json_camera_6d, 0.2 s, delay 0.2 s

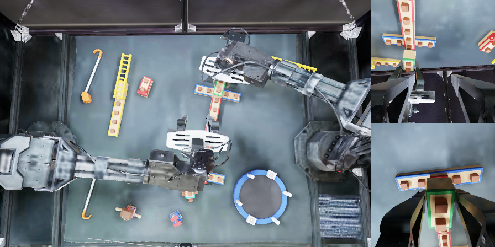R 113 -133 788, 1 12 99, 96 29 -4, 31. L 32 -15 676, 4 -52 86, -100 -7 0, 49. Camera 853, -1 -11 -99
{"right": {"position": [0.113, -0.133, 0.788], "rotation": [0.296, -0.948, 0.115, 0.955, 0.293, -0.041], "gripper": 0.031}, "left": {"position": [0.032, -0.015, 0.676], "rotation": [-0.065, 0.853, 0.518, -0.997, -0.074, -0.003], "gripper": 0.049}}

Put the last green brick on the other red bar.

{"right": {"position": [0.112, -0.116, 0.794], "rotation": [0.217, -0.971, 0.100, 0.976, 0.214, -0.044], "gripper": 0.000}, "left": {"position": [0.032, -0.015, 0.676], "rotation": [-0.065, 0.853, 0.518, -0.997, -0.074, -0.002], "gripper": 0.050}}
